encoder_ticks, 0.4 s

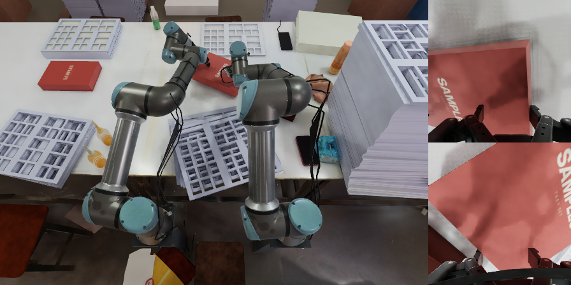R joints 95 -44 75 -146 -103 65, 834 -133 55, 43 -18 -88, 82 49 29, 72. L joints 78 -23 33 -118 -118 19, 923 93 56, 16 -51 -85, 60 73 -33, 72. Camera -171 19 984, 51 1 -86, 1 -100 -1
3130,1552,2899,385,880,2783,72,2938,1792,2427,708,707,2259,72

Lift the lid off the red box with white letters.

3133,1555,2898,385,878,2786,88,2936,1792,2430,705,706,2260,88
